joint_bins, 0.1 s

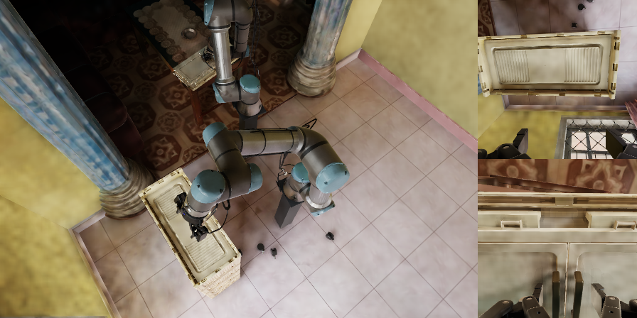R joints -15 -63 137 -185 -76 -32, 68 -817 572, 15 -39 -91, 94 35 1, 60. L joints 91 -80 47 -75 -95 -9, 583 417 1188, 31 -8 -95, -15 98 -13, 88. Camera 540 727 2162, -19 -41 -89, -91 42 0

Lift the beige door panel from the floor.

128 128 128 128 128 128 59 128 128 128 128 128 128 255
